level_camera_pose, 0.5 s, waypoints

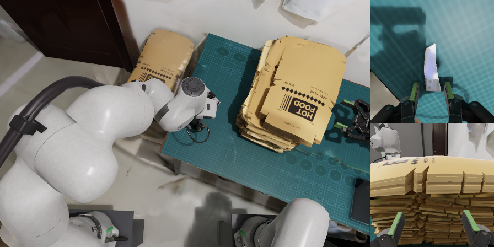R 567 913 342, -91 0 42, 42 0 91, 91. L 32 1053 342, -1 100 0, 66 0 -76, 44. Camera 1073, 1 95 31, 100 -1 0
R642728335409500542542500591091 L508763335499600500566500424044

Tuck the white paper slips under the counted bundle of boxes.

R641728336409500542542500591091 L508767336499600500566500424044
